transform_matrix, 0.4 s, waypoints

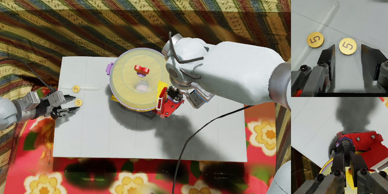R 426 -82 247, 1 0 -100, -75 66 -1, 8. L 436 273 18, 35 -60 -72, -87 -50 0, 39. Camera 117 -5 1316, 27 2 -96, 7 -100 0
right matrix: -0.661 -0.751 0.006 0.426 -0.751 0.661 -0.003 -0.082 -0.001 -0.006 -1.000 0.247; gripper: 0.008
left matrix: 0.359 -0.866 0.347 0.436 -0.626 -0.500 -0.599 0.273 0.692 -0.002 -0.722 0.018; gripper: 0.039

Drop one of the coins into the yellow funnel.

right matrix: -0.660 -0.752 0.001 0.426 -0.752 0.660 -0.006 -0.081 0.004 -0.005 -1.000 0.247; gripper: 0.000
left matrix: 0.361 -0.864 0.351 0.438 -0.623 -0.503 -0.599 0.270 0.694 -0.002 -0.720 0.012; gripper: 0.040
